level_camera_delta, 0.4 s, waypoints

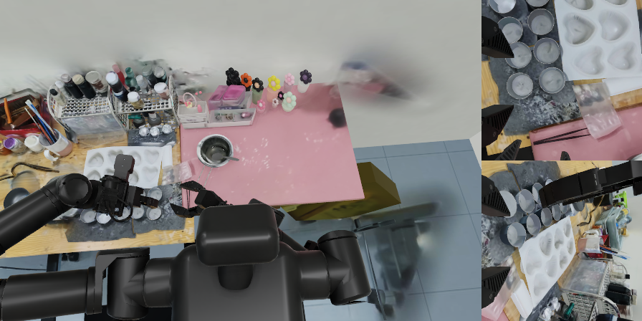R -217 1069 301, -82 45 35, 39 0 92, 67. L -327 1036 267, 1 99 11, 99 0 -13, 63. Camera 1160, 0 93 38, 100 0 0

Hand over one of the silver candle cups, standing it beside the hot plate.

R444552444501485500499 L500500500500500500501
